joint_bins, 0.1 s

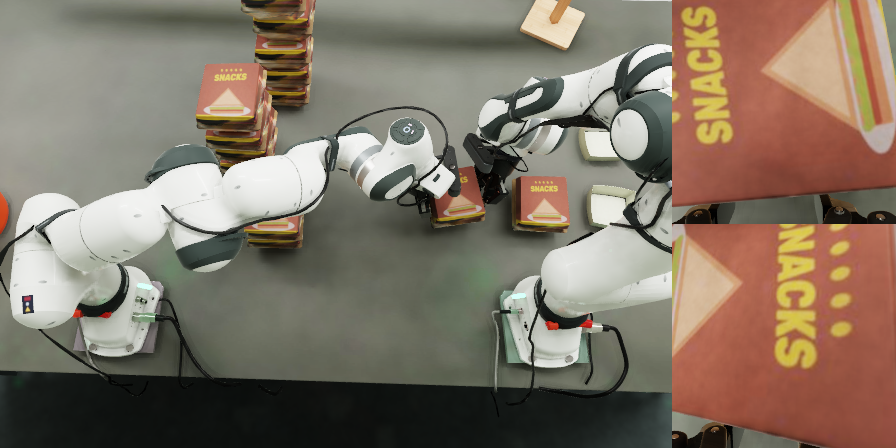R joints 2 12 11 -151 27 134 -111, 270 -383 39, -47 25 -84, 87 25 -42, 40. L joints -81 58 17 -71 -31 137 32, 258 -240 51, -5 -27 -96, -99 -9 8, 60. Camera -222 -20 1242, 33 1 -94, 3 -100 0

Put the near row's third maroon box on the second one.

128 128 128 128 128 128 128 114 128 128 128 128 128 128 128 172
